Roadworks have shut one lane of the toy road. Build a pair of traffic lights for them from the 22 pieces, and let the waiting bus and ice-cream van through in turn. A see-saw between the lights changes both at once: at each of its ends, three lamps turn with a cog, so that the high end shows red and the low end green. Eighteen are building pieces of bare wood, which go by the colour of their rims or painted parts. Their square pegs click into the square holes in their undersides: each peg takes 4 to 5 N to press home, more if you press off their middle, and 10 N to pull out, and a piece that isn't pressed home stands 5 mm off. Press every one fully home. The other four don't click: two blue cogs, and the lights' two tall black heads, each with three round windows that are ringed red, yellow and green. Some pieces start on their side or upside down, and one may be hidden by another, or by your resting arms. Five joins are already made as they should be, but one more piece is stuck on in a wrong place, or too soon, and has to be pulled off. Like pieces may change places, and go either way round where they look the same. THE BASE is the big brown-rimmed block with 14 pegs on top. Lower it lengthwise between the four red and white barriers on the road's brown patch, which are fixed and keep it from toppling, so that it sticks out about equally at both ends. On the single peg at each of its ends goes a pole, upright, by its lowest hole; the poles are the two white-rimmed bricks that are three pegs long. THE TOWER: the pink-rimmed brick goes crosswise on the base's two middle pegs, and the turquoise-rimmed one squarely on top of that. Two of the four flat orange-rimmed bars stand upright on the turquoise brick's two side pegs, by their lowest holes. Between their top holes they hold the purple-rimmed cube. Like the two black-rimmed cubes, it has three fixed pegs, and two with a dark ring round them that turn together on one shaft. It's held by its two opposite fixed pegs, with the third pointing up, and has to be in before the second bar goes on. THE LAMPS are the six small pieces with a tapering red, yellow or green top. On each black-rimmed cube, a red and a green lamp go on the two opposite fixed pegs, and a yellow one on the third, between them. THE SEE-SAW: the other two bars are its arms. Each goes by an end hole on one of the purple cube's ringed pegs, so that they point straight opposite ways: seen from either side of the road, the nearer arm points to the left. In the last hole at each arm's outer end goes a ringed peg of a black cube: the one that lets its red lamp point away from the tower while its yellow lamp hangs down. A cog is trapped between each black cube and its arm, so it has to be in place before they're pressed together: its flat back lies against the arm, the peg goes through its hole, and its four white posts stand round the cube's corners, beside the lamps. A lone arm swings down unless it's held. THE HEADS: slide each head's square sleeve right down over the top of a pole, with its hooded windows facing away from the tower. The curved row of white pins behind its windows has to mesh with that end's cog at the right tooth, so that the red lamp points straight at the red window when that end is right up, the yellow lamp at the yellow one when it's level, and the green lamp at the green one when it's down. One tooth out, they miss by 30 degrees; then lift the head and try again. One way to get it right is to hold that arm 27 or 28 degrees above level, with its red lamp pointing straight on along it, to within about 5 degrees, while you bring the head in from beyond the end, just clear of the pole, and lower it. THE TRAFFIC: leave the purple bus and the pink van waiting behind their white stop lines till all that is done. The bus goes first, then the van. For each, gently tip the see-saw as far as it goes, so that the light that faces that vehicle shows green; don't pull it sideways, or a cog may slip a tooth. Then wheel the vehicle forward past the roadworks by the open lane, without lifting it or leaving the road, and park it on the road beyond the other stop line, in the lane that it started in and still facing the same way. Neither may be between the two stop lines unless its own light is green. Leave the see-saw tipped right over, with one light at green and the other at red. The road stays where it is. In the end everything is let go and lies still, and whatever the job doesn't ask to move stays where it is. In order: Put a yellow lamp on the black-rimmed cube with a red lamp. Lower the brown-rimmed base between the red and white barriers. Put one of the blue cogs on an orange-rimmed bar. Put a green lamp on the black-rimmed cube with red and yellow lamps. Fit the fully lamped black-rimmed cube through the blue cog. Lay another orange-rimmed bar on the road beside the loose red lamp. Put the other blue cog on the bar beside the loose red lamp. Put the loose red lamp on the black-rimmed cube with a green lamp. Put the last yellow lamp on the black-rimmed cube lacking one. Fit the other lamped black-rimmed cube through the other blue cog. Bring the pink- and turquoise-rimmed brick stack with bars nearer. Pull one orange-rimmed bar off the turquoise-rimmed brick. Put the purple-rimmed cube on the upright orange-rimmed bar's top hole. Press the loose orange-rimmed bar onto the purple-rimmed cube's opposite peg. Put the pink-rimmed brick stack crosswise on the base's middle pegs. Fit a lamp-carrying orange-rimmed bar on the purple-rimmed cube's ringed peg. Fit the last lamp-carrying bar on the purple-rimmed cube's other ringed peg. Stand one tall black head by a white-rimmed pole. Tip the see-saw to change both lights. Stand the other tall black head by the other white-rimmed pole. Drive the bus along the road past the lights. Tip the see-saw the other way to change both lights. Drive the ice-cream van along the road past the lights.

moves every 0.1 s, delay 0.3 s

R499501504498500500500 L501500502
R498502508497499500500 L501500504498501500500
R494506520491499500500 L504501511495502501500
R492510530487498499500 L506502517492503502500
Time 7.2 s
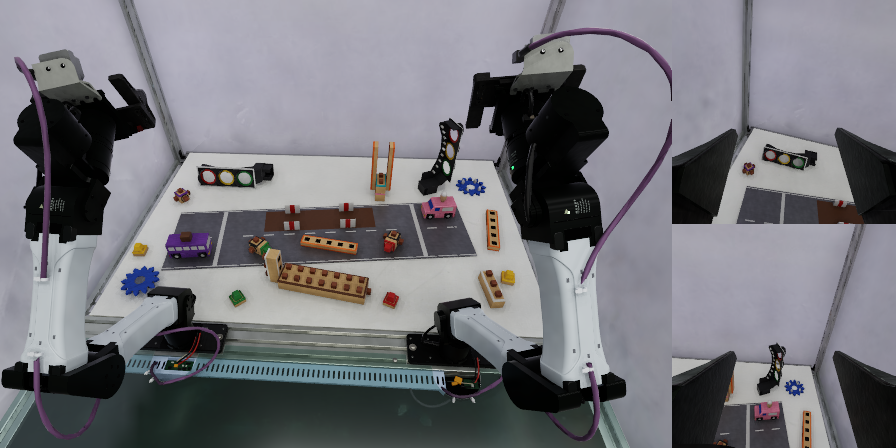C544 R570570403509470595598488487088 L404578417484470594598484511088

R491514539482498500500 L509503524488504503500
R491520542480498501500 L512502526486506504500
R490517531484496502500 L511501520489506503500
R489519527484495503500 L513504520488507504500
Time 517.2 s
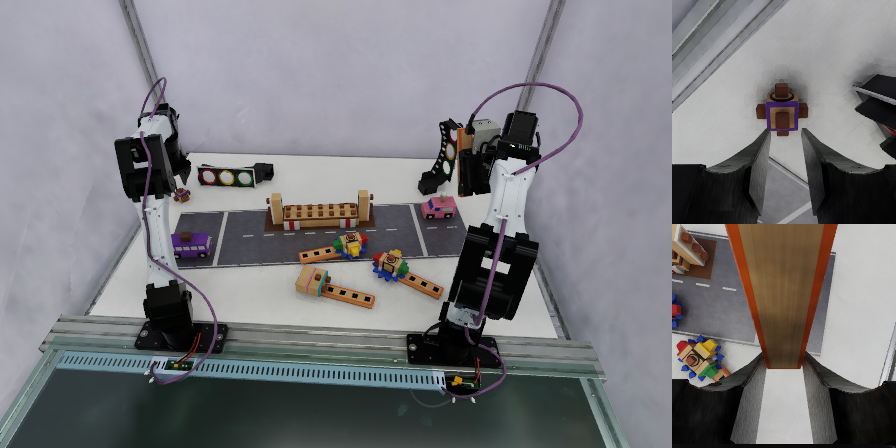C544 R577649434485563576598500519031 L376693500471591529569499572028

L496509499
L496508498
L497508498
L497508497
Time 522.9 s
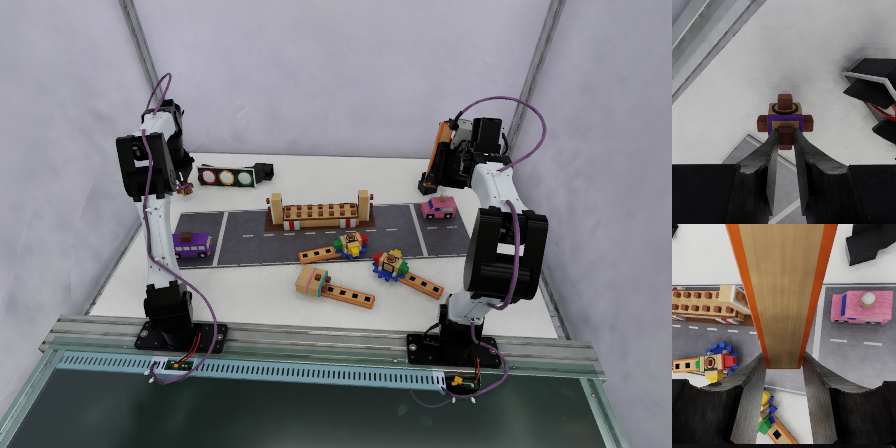C544 R559655451470551581594532515031 L381688499470590533573500568013

R463506513501502520490 L543445506518516500490
R463506511500501520490 L545442507520516500490
R464505509500501520490 L545443506520516499490
R462504507500500520490 L547443504521517499490
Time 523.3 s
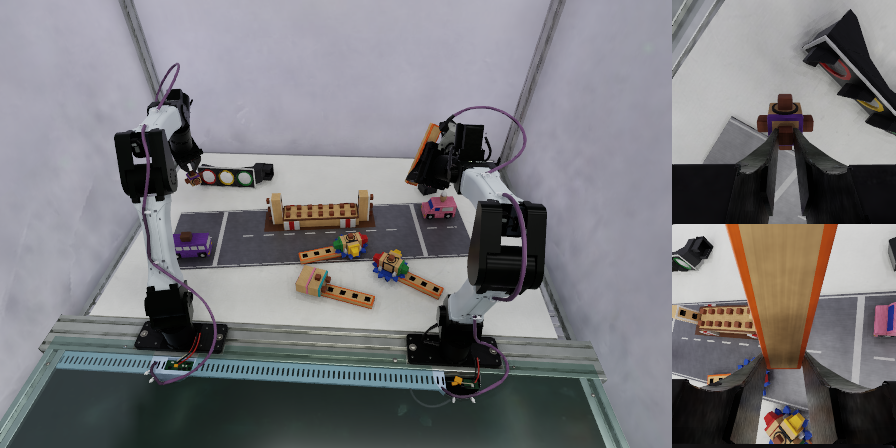C544 R549656456462544581587547515031 L391678499474586544581494559013

R460504504499500521490 L547444503522518499490
R463503503499500519490 L544448502521517499490
R462502500498499520490 L546448501522518499490
R462501498498499521490 L548447500523518499490
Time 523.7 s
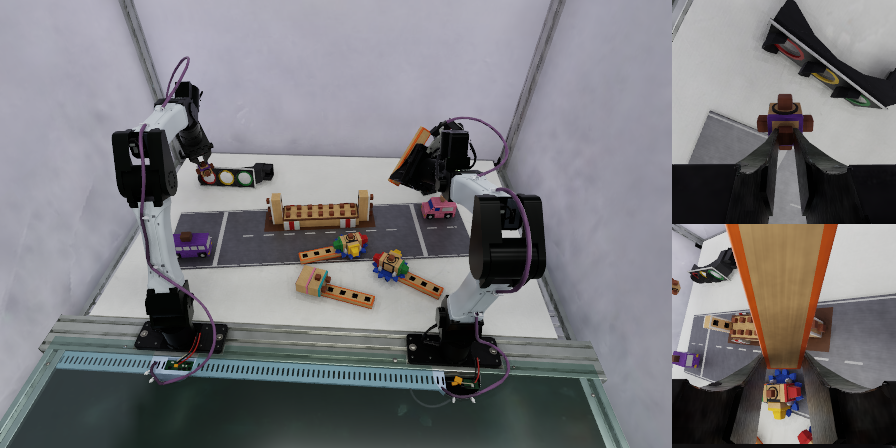C544 R539658459454538581577562515031 L402670498480580557587489547013

R467502497498499519490 L544452500521517499490
R465501494497498520490 L547451498522518498490
R464500492497498521490 L548451498524518498490
R468499491498498518490 L542457497521516498490
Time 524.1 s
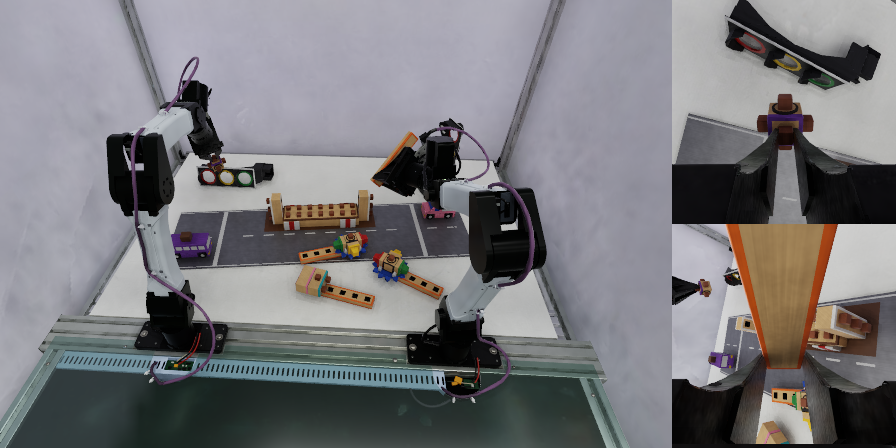C544 R527659459446530578564576515031 L413663496488572568593484533013

R466499487496497519490 L546456495523518498490
R466497486496497520490 L548455495525519498490
R473497487496498517490 L541459495522516498490
R471498484495496519490 L545458493524518497490
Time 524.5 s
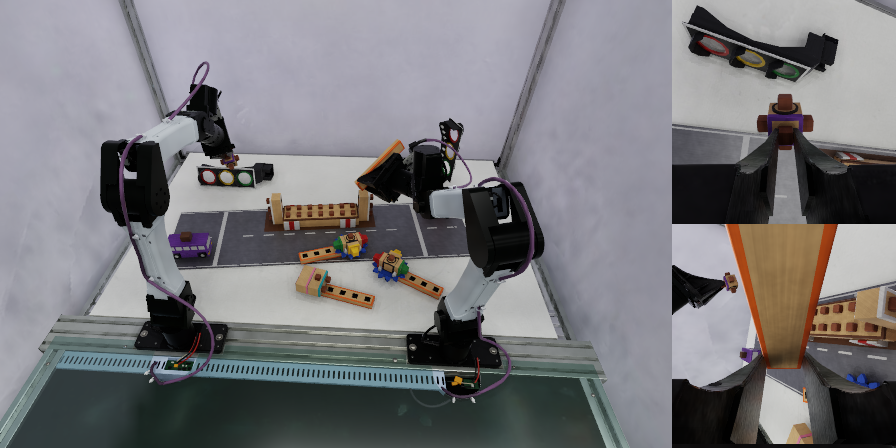C544 R517659457438523575549586513031 L424659493498563578597481518013

R471497481494496520490 L547457493526519497490
R476497484495497517490 L539462493523516497490
R474497479494495518490 L544461489524518496490
R475494477493495519490 L545459488526519495490
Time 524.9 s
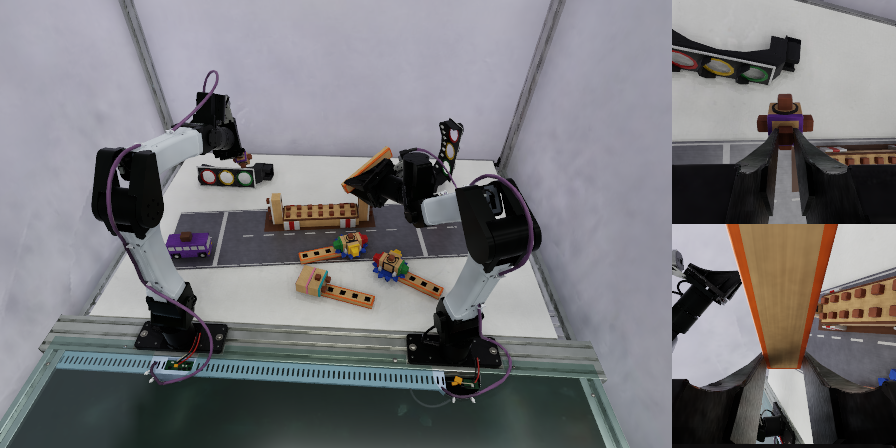C544 R509659453432517572536593511031 L433656490507554584598480505013

R480495480495496516490 L539462489523516496490
R479496476493495517490 L542462484525518496490
R480494474492494518490 L543460483527518495490
R484495477493496516490 L536463483524516495490
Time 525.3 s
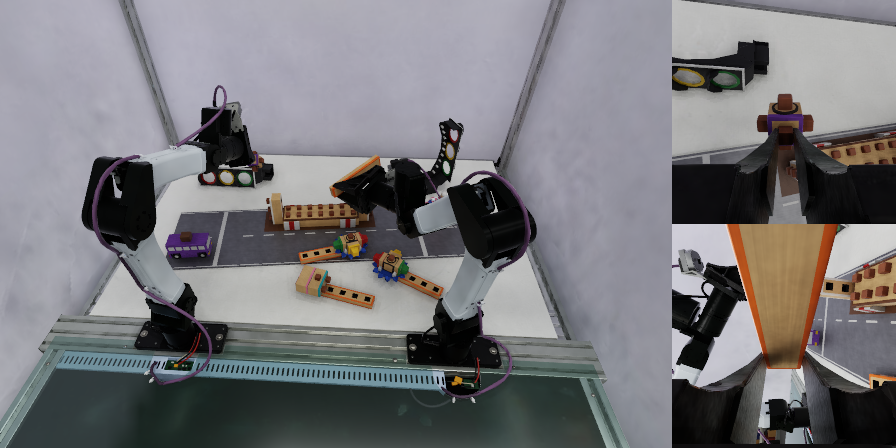C544 R500658447425509566517598506031 L443657484520542589597480487013

R483495476493495516490 L538463479525517495490
R484493476492495516490 L538461477528518494490
R488494480494496514490 L534463477525516494490
R488495485494497512490 L535464472526517494490
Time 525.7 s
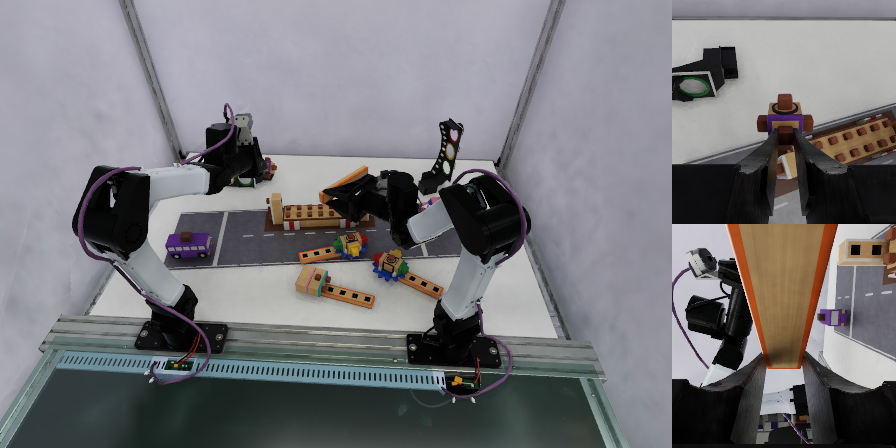C544 R493657441420503560503600499031 L452658478532530590594481473013

R488495493496498510490 L533461470528517493490
R489497496496499508490 L529462470526515493490
R488497501498500505490 L528463465526516493490
R487493507500502504490 L526460464527516492490
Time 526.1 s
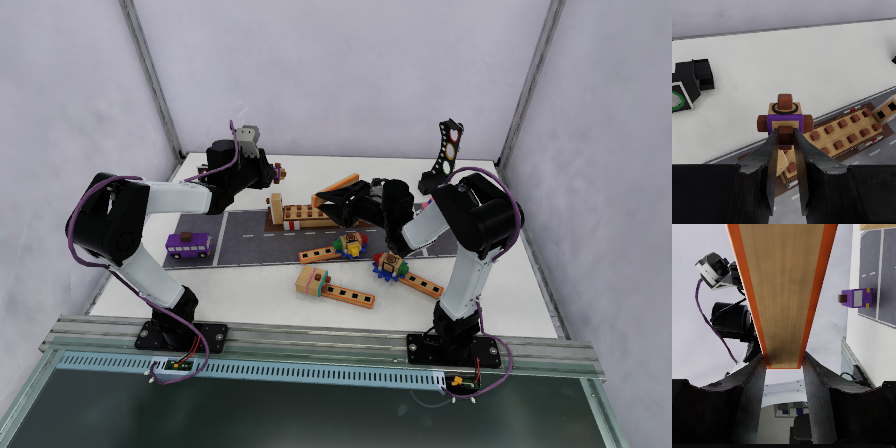C544 R489656436417497555492599493031 L458659472541520589591484461013

R488490511502502504490 L523462464526515492490
R489490511502503504490 L521463464524514493490
R493492508502503503490 L517461469523513492490
R494492505502503502490 L515461471521512493490
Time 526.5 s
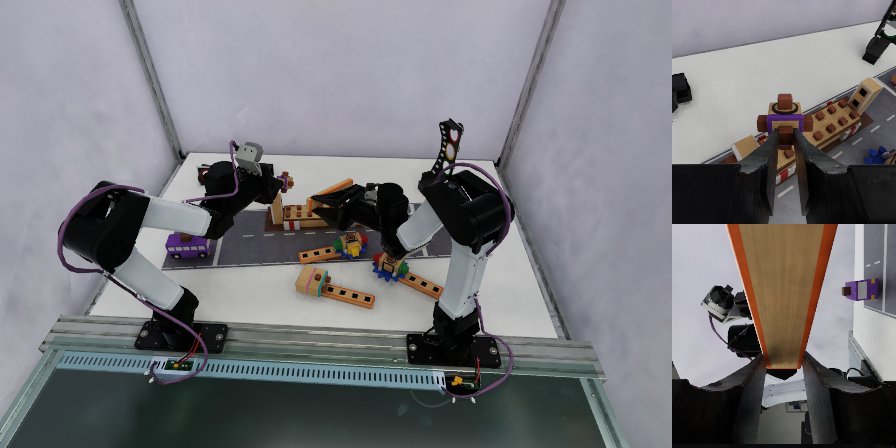C544 R485657435415497553489599487031 L464660460553504585585489448013

R495491504503502502490 L513463474519511493490
R495492504502502502490 L513466477517510494490
R496494503502502502490 L512468481515509494490
R496495502 L510471483513508495490
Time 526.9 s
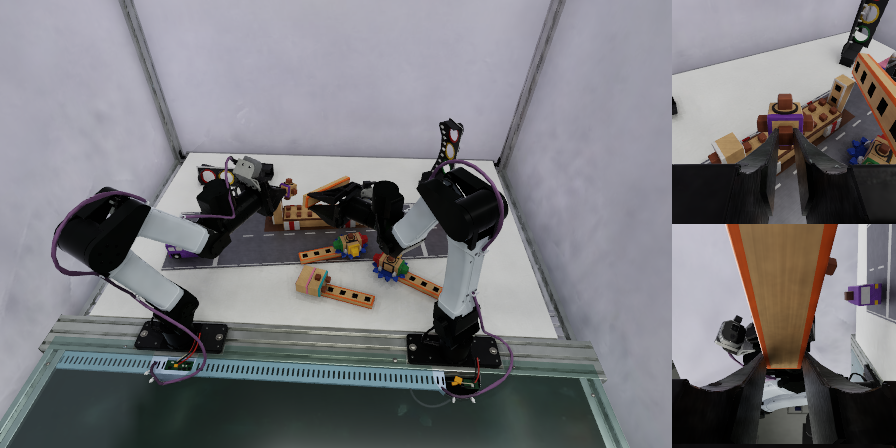C544 R484657437416496553488598488031 L467659452559493580580493440013

R496494502502502502490 L510473484512507495490
R496493502502502502490 L510475483512507496490
R497493502502502502490 L509475482512507496490
R497493502502502502490 L508475484511507496490
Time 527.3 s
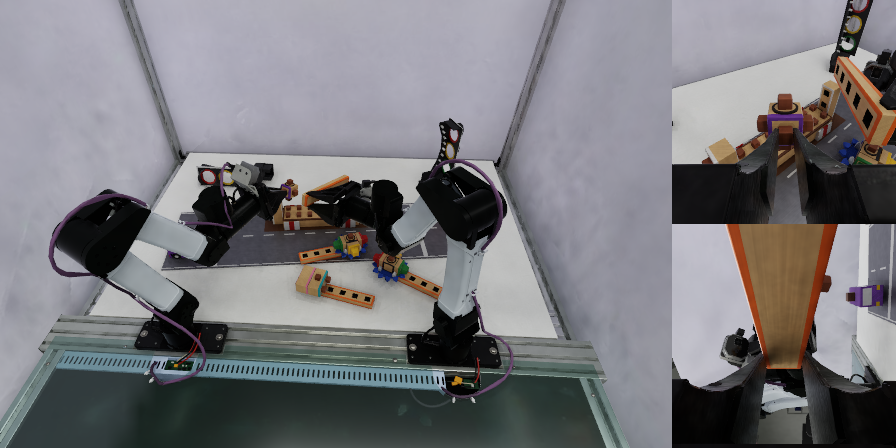C544 R483657438416496553488598488031 L467657448562486577577495437013

R497493502502502502490 L508475487510506496490
R497493502502502502490 L508475490509506496490
R497493502502502502490 L509476491508506496490
R498494501502502502490 L508478492508506497490
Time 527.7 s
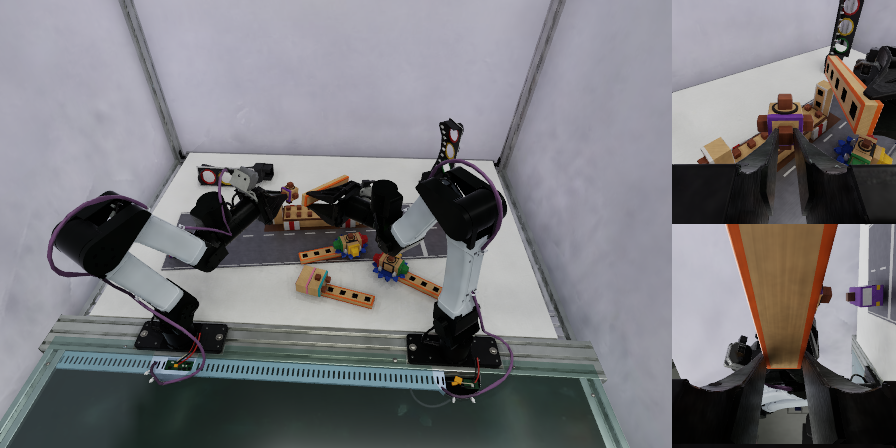C544 R483657438416496553488598488031 L468657446563483575576497435013

R499496501 L508479492507506497490
R500497501 L508480492507505497490
L507481492507505497490
L507480493507505497490
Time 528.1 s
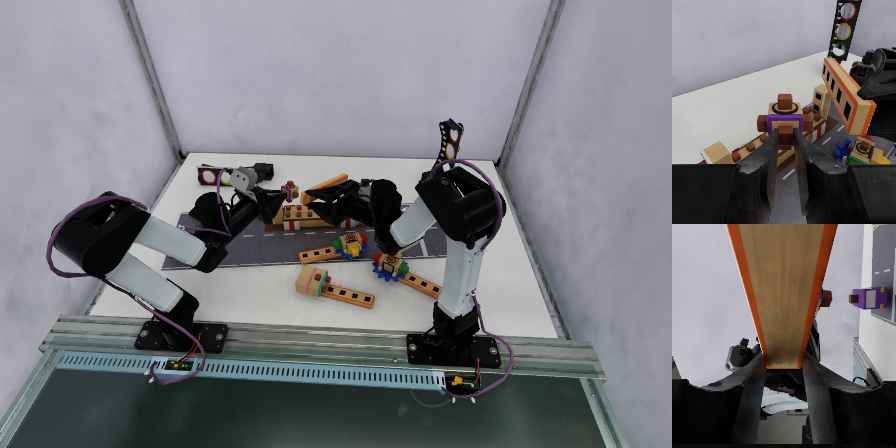C544 R482656438416494554486598489031 L468656445564481575576497435013

L507481493507505497490
L508481493506505497490
L508481493506505497490
L508482493506505498490
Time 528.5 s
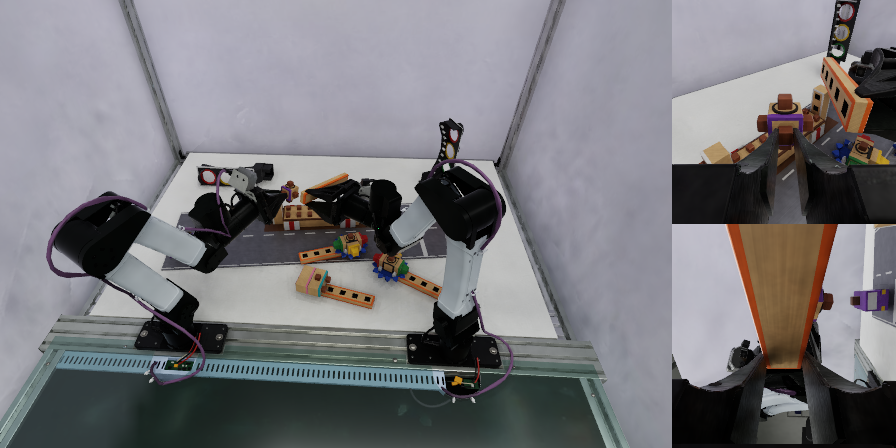C544 R482655438417494555486598490031 L468656445564481574575497434013

L508482493506505498490
L508482493506505498490
L508482493506505498490
L508482493506505498490
L507483494505504498490
L505485496504503498490
L503489499503502498490
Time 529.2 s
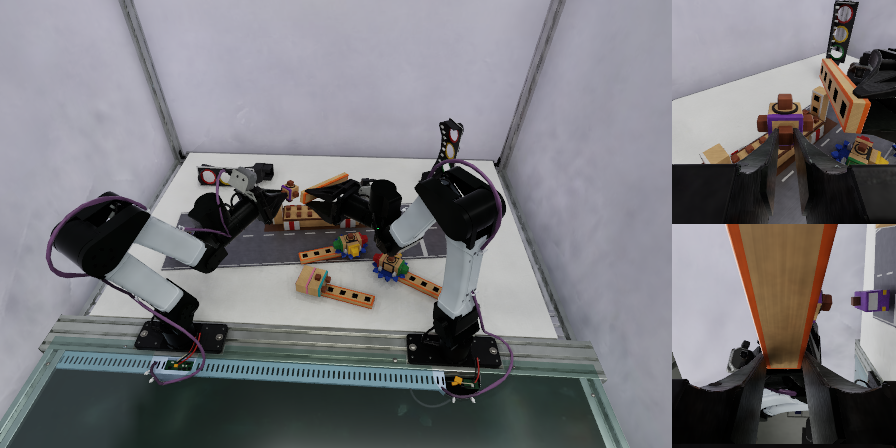C544 R482655438417493555486598490031 L468655444565480574575498434013

L502492501502501498490
L502493502
L502493502
L502494502
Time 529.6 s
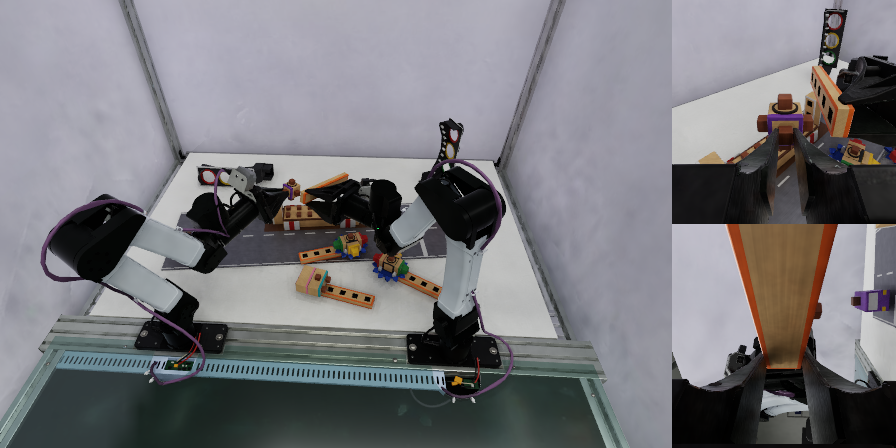C544 R482655438417493555486598490031 L469653443567477571573499431013

L502495502
L502495502
L504495501502501500490
L506495500
L508496499
L509496499503501501490
L507496500503500501490
